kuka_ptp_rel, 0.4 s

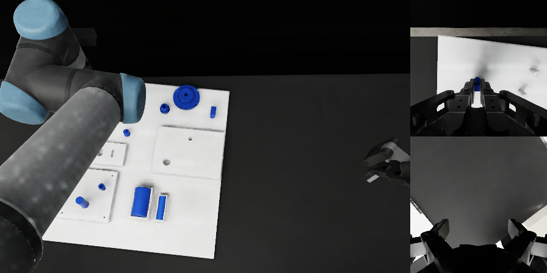R joints -203 -116 115 -90 -91 17, 337 -254 309, 1 -2 -100, -65 -76 1, 85. L joints -190 -60 99 -129 -90 -9, 630 277 37, 0 0 -100, -1 -100 0, 8. Camera 224 19 848, 36 -1 -93, -2 -100 0

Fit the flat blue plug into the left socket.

L: PTP_REL {A1 0.01, A2 -0.07, A3 -0.27, A4 0.35, A5 0.00, A6 0.02}
L: GRIP(0.1)
